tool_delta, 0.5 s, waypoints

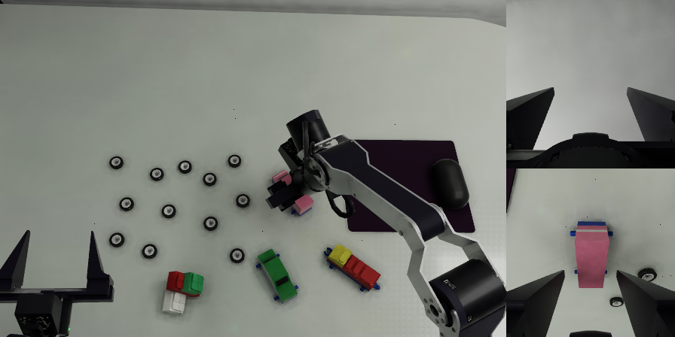R 86 839 396, -20 94 29, -82 0 -57, 62. L -279 671 229, -3 -4 100, -99 -13 -4, 88. Camera 885, 1 89 46, 100 -1 0

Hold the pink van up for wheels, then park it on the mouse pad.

R509499516501500501459
